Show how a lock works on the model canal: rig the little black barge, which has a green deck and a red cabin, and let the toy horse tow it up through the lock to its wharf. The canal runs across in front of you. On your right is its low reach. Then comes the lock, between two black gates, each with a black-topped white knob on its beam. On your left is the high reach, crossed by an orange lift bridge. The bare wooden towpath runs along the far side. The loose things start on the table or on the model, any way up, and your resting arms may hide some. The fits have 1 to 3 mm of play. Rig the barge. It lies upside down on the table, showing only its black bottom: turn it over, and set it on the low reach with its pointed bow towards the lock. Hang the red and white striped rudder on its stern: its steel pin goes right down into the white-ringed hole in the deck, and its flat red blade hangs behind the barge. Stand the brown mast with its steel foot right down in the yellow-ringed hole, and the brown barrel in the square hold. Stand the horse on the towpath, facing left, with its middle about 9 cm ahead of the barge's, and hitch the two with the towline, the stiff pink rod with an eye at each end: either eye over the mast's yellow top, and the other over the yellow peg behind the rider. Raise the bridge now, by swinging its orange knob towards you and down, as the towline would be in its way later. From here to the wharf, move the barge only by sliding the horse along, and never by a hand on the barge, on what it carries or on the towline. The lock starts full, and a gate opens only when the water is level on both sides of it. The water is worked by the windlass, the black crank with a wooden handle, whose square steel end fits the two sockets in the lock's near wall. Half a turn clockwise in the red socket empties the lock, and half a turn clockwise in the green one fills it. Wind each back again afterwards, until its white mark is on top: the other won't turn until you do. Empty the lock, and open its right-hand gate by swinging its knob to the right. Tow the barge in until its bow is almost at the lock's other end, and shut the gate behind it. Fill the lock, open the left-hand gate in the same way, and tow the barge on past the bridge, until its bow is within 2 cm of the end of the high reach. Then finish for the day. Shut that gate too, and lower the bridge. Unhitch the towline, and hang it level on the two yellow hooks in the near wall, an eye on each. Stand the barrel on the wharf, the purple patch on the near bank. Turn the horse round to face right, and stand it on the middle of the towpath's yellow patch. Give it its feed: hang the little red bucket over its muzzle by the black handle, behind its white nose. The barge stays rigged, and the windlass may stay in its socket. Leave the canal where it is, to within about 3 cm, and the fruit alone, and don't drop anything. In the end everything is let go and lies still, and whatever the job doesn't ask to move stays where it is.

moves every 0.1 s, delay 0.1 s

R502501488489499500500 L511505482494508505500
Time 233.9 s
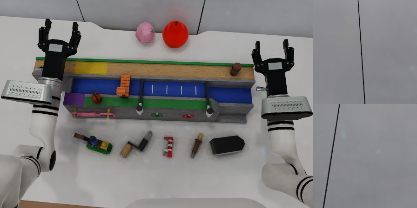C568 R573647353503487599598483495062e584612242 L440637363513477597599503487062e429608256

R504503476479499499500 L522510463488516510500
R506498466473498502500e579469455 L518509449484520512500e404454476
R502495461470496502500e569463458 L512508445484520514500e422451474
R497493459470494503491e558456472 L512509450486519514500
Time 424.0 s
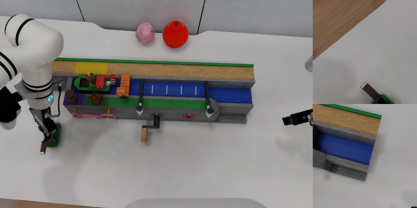C568 R579653302494598520597500526039e617548250 L422677303475594476432501574017e422584278

hold
hold
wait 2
L500502500
L499505501500501500490
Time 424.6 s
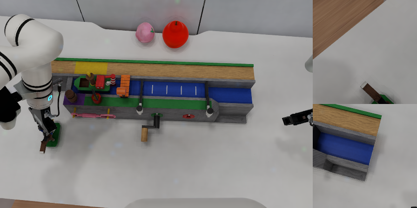C568 R579653302494598520597500526039e617548250 L422678304475594476432500574017e422585278

L500505501
L501504500
L501502500
L500500500
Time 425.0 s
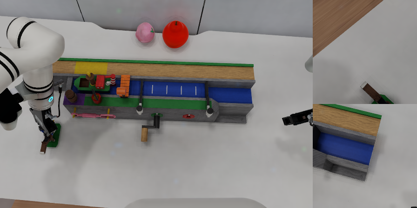C568 R579653302494598520597500526039e617548250 L422679304474594477433500574017e423585278

hold
L500499500
hold
L500499500500500500514
L499499500500500500514
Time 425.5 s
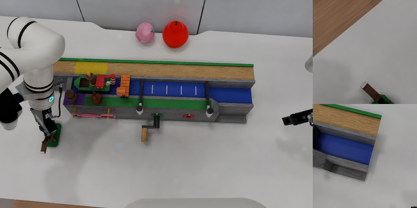C568 R579653302494598520597500526039e617548250 L422679304475594477433500575019e423585278

L499500499500500500511
hold
hold
hold
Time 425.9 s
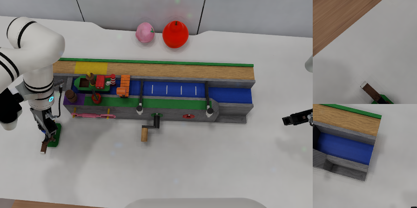C568 R579653302494598520597500526039e617548250 L422679304474594477434500575029e422584278

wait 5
L503490503
L505481505
L508476509
L508476509
L506483505502510492500
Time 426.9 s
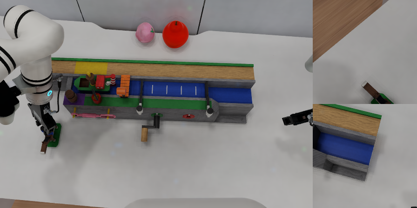C568 R579653302494598520597500526039e617548250 L424671305474594476433500574029e419582278

L505490501503520484500
L497493496504523482500
L497493496505524482500
L497493496506524483495e461486470
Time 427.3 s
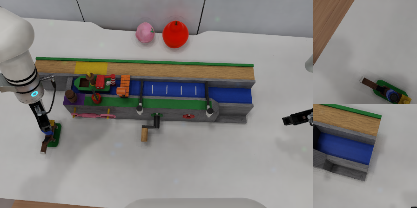C568 R579653302494598520597500526039e617548250 L427667305493599487466510594029e407578271

L498493496508524484495e465485468
L498491497510523485500
L498492496510523485500
L497497497505512492500
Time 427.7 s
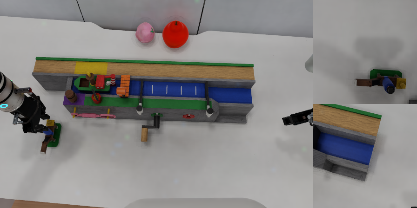C568 R579653302494598520597500526039e617548250 L428663305515599499507500600025e395575260

L496501498
hold
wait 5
L496507501
L491514501
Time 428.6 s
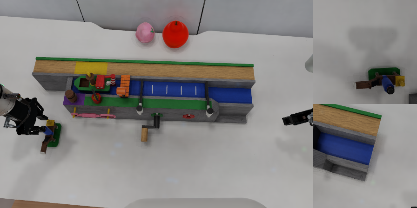C568 R579653302494598520597500526039e617548250 L426664305516599500507499600025e393575256

L488518500
L487519500
L494520499
L501521498
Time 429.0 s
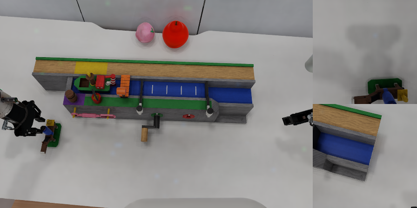C568 R579653302494598520597500526039e617548250 L422672305516599500507499600025e394578255

L505518499
L503516500
L502511500
L502507500
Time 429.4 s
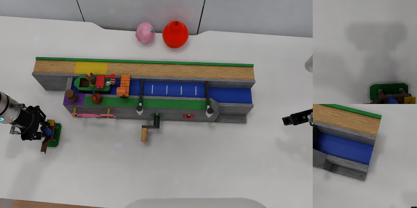C568 R579653302494598520597500526039e617548250 L423678304516599499506500600025e396581255

L501504501
hold
hold
hold
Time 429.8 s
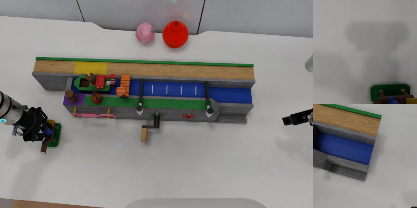C568 R579653302494598520597500526039e617548250 L423679305516599499506499600025e396582256

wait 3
L500500500500500500482
L500500500500500500482
L500500500500500500491
L500500500500500500492
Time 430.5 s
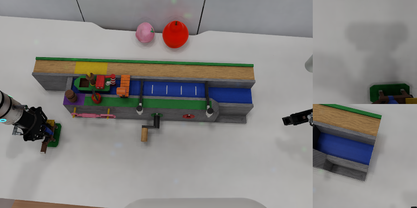C568 R579653302494598520597500526039e617548250 L423679305516599499507499600017e396582256

L500500500500500500492
L500500500500500500492
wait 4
L500487500
L500475500
L501456509500494500490
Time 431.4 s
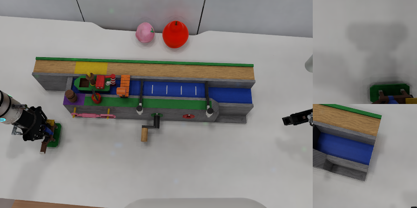C568 R579653302494598520597500526039e617548250 L424675304517599499507499600017e396579257

L502444517499487501490
L505439525500485502490
L507440525500485502490
L511442529501483502490e508463524
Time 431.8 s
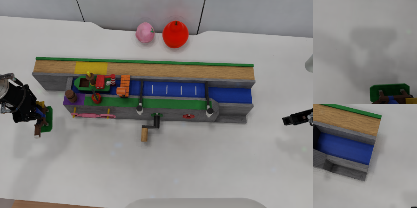C568 R579653302494598520597500526039e617548250 L426652312515599501484501599017e396568262

L513444532501481502490e514463526
L517447538501479502490
L522452540501476501490
L530465544501471501490
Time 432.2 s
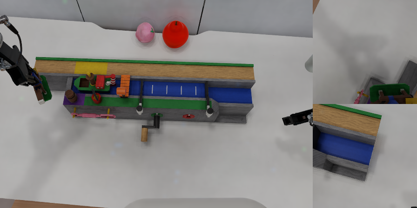C568 R579653302494598520597500526039e617548250 L432631326511599506450501587017e404557274

L534476546501467501490
L538496543502465499490
L539512538502463499490
L532530524502466499490
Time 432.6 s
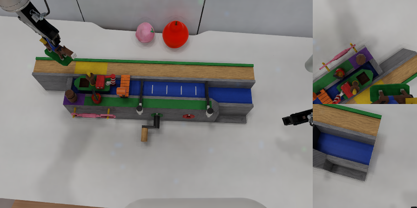C568 R579653302494598520597500526039e617548250 L444629344505599512411499545017e420555284

L530538515503470498490
L517540504501477499490e509516503
L509538497500483499490e503513500
L506529497501490498490
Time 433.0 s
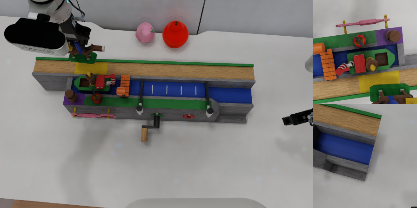C568 R579653302494598520597500526039e617548250 L452644348501599517400500509017e427561287

L503525497500495499490
L499514498
L500505498
hold
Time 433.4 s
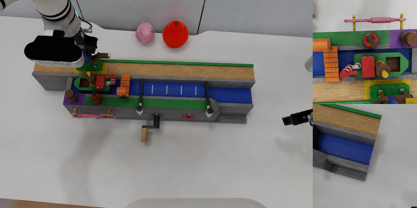C568 R579653302494598520597500526039e617548250 L453650347501599517400500505017e428564287

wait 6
L500502500500501500490
L501505499499502500490
L500507499
L502507499
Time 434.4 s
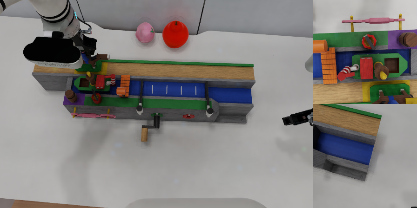C568 R579653302494598520597500526039e617548250 L452652347501599516400500506017e428565287

L502505499
L501504499
L500503499
L500502499
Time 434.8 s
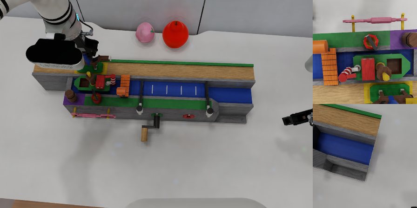C568 R579653302494598520597500526039e617548250 L453653347502599516400501506017e428566287

hold
hold
L500501499500501500514
L500501500500501500508
L500500500500500500505
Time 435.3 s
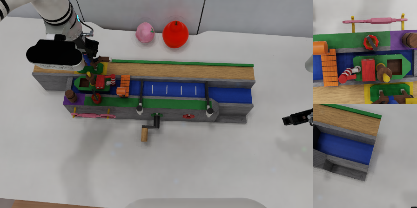C568 R579653302494598520597500526039e617548250 L453653347502599516400501507025e428566287

hold
hold
hold
hold
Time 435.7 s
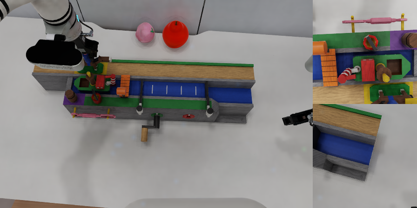C568 R579653302494598520597500526039e617548250 L453653347502599516400501507025e427565287

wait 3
L500491498
L499481497
L498475497
L499474498
L504479490500515500500
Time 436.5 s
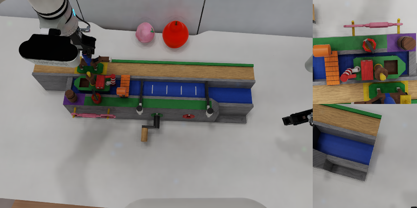C568 R579653302494598520597500526039e617548250 L453645345502599516400501507025e425562286

L508484483499529501500
L508491476499532500500
L510494473500532500500
L509500470500532500505
